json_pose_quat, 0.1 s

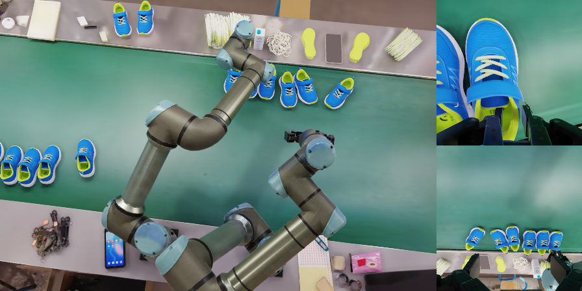R 371 -270 437, 50 -2 -86, -1 100 -3, 88. L 819 9 32, 2 13 -99, 20 97 14, 27. Camera -132 -39 1714, 32 4 -95, 12 -99 0
{"right": {"position": [0.371, -0.270, 0.437], "rotation": [0.261, -0.008, 0.965, -0.015], "gripper": 0.088}, "left": {"position": [0.819, 0.009, 0.032], "rotation": [0.003, 0.099, 0.993, 0.068], "gripper": 0.027}}

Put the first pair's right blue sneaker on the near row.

{"left": {"position": [0.820, 0.011, 0.025], "gripper": 0.000}}
